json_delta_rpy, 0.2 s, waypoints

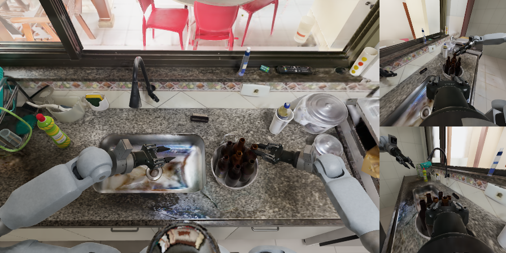R 467 -297 215, 47 80 -36, 86 -51 -1, 27. L 391 53 324, 40 -72 -57, -86 -50 2, 40. Camera 0 -4 1151, 52 -2 -85, -1 -100 1

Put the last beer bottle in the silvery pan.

{"right": {"position": {"x": 0.0, "y": 0.0, "z": -7.2}, "rotation": {"roll": -0.1, "pitch": 0.3, "yaw": -0.1}, "grip": 0.00}, "left": {"position": {"x": 0.0, "y": 0.0, "z": -0.2}}}
